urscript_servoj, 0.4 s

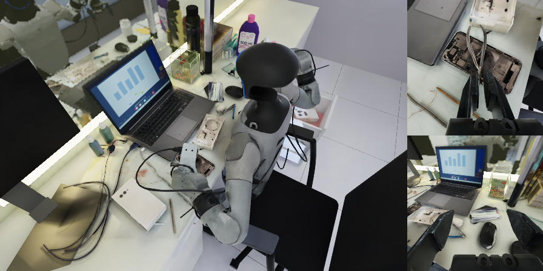R joints 31 -40 -87 -38 62 63 58, 164 -284 188, 88 36 -29, 36 -93 -5, 82. L joints 36 70 33 -49 -36 36 -54, 154 152 33, 25 -63 -74, -92 -38 1, 6. Camera -82 460 724, 31 -52 -80, -86 -52 0
servoj([0.5375, -0.6995, -1.5236, -0.6703, 1.0880, 1.1047, 1.0168]) # right
rq_move(0) # right
servoj([0.6304, 1.2180, 0.5768, -0.8497, -0.6366, 0.6251, -0.9398]) # left
rq_move(237) # left

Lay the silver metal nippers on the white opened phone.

servoj([0.6668, 1.2335, 0.5109, -0.8188, -0.6036, 0.5535, -0.9026]) # left
rq_move(255) # left
